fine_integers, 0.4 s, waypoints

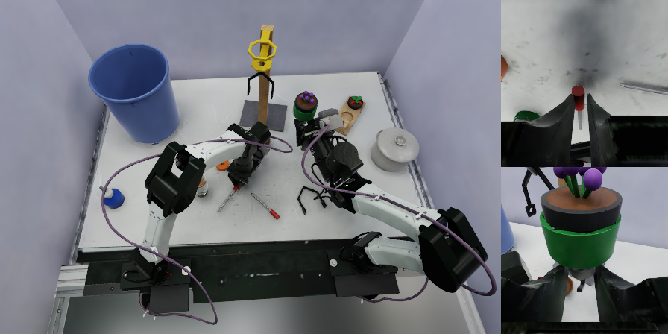R 351 -136 266, 95 29 13, 29 -96 0, 31. L 274 56 22, 5 -1 -100, -62 -79 -2, 13. Camera -158 35 957, 47 -2 -88, -5 -100 0
35098,-13628,26555,-19174,-2861,-21899,3084,27430,5564,2157,-29616,10260,-734,1323

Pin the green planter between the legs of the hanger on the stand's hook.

35100,-13627,26564,-19172,-2860,-21901,0,27159,4646,6199,-30360,9790,-1371,0
